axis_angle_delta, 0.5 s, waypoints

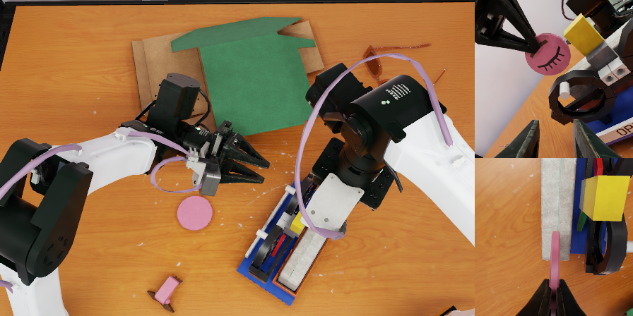R 223 -152 170, -6 4 -100, 55 84 0, 6. L 279 -30 131, -38 -92 -9, -60 32 -74, 26. Camera -7 -6 850, 40 2 -92, 0 -100 -2

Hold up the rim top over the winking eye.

right position: -0.1 0.0 0.0; rotation: 0.35 0.68 0.64 0.2; gripper: 0.0
left position: -0.6 0.1 -0.9; rotation: -0.06 0.86 -0.50 3.2; gripper: 2.6
